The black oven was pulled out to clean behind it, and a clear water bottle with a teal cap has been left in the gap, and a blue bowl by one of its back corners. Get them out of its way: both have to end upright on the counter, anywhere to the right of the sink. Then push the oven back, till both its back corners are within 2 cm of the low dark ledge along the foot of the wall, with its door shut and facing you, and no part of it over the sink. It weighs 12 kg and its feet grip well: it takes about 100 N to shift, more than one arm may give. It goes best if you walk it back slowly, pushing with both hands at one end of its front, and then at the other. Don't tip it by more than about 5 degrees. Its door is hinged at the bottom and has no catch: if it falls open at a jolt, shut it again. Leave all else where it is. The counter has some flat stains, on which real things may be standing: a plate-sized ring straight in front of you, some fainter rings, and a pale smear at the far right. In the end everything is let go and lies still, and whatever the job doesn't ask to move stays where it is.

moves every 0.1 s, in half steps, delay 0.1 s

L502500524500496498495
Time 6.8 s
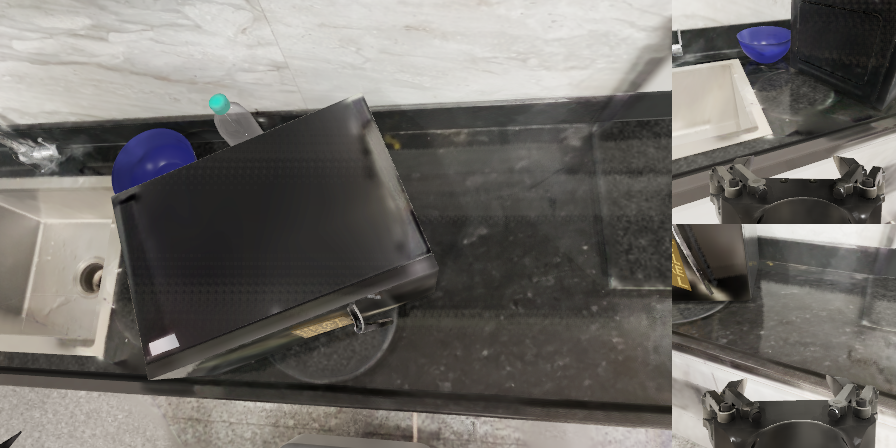C571 R554692204471556578594500535088e543666063 L333694215534555576592499460088e332660073

L504500546498494496495
L513498583495492492492e437474561
L512496607495488490494e420464585
L513502617493486492492
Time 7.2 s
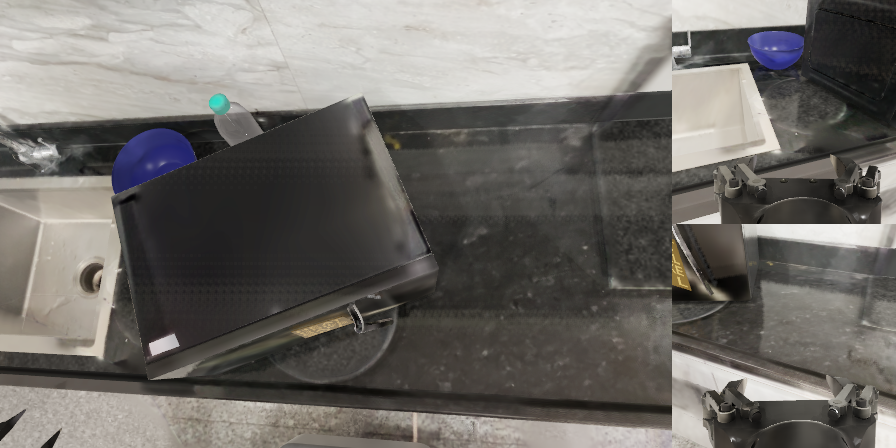C571 R554692204471556578594500535088e543666063 L334693231531555578594493467080e323659084

L512500621493486492495
L514492627495486492492e432466624
L512490627495486492495e440448627
L512496625496486494492
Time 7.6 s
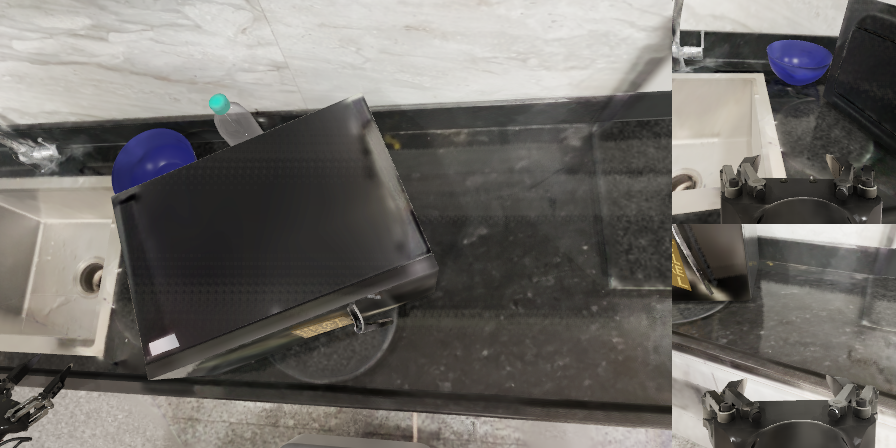C571 R554692204471556578594500535088e543666063 L337692256525556579597486479071e309653107

L508492628496486494495
L508494628496486494492
L506490630498486494494
L506494628496486494492
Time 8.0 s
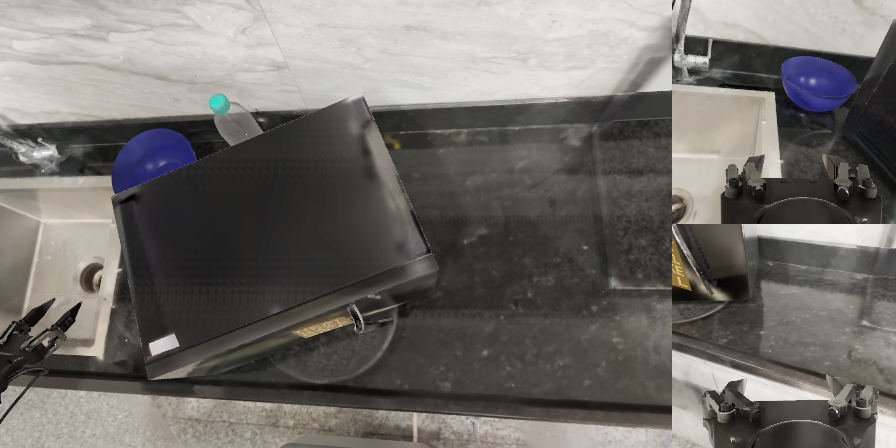C571 R554692204471556578594500535088e543666063 L340689282520557580598481489063e304645134

L504494628496484494495
L502494630498484494492
L504500628498486494494
L502506628496486496493
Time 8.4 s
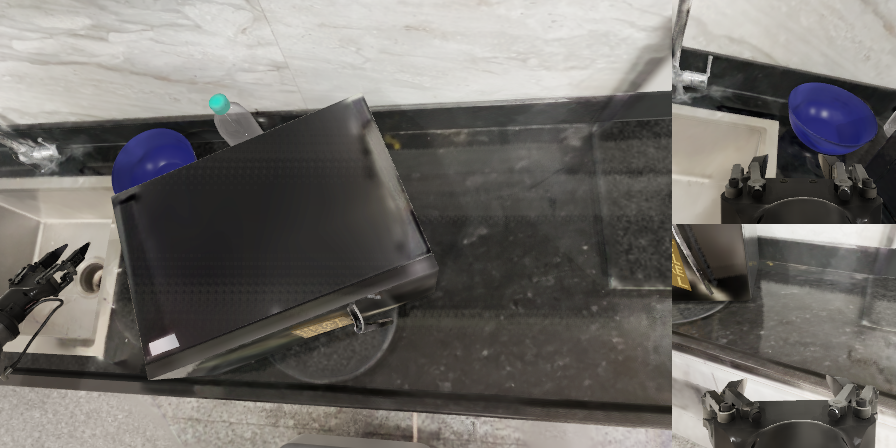C571 R554692204471556578594500535088e543666063 L342687308515558580597476498054e308638160

L500508628496484496500
L501512614498486496500
L500514600500490498500
L498518570500494498500
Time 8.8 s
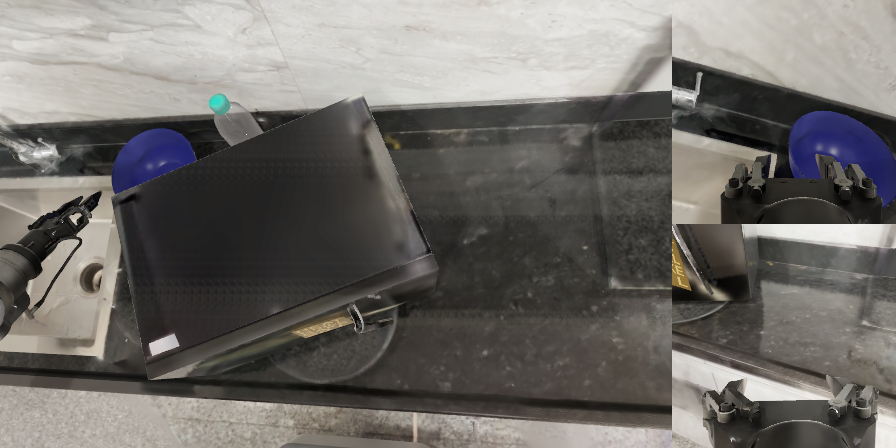C571 R554692204471556578594500535088e543666063 L344690330510559580596474507050e316635181

L496518548
L494512523
L495506508
hold
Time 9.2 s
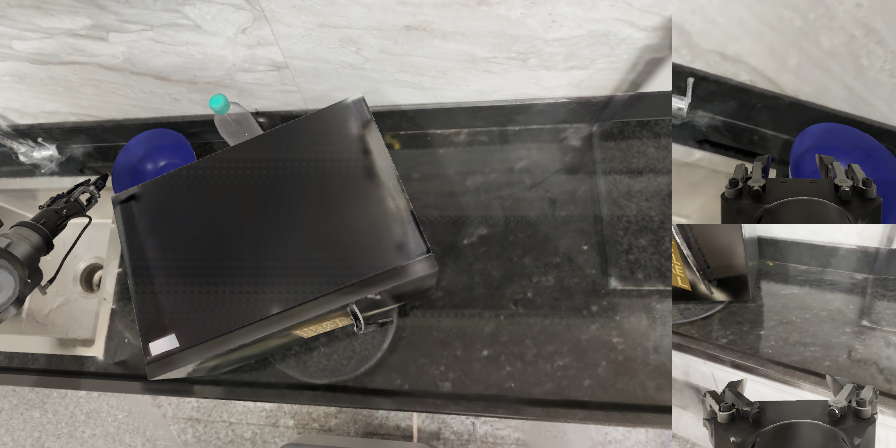C571 R554692204471556578594500535088e543666063 L344692336510559580596473508050e321635188

hold
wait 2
L505520512
L510538523
L512550521
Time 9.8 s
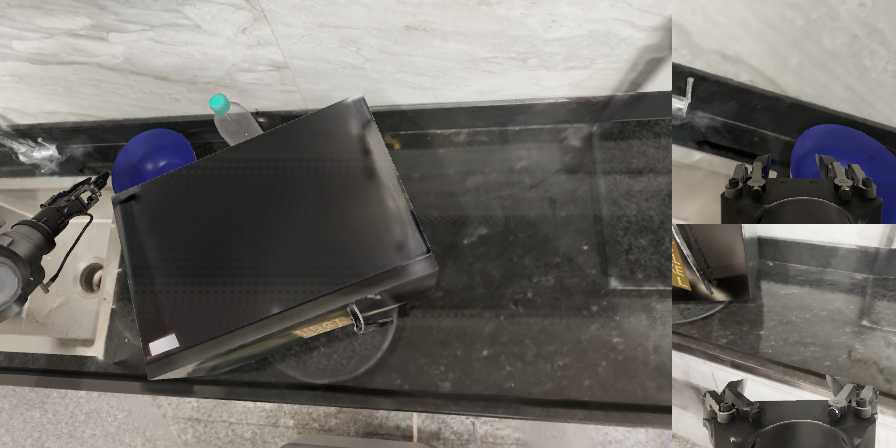C571 R554692204471556578594500535088e543666063 L345695339510558581596473508050e322636190

L507548517
L503544514
L505540512
L500524506498498502460
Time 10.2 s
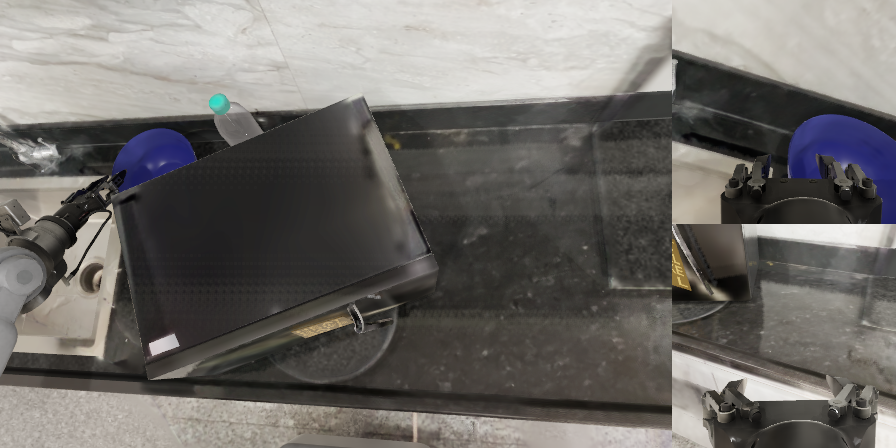C571 R554692204471556578594500535088e543666063 L347703342510558581596473508050e325639194

L496512500498498502460
L496502500500500500460
L498500498500500500479
L496502498500500500494
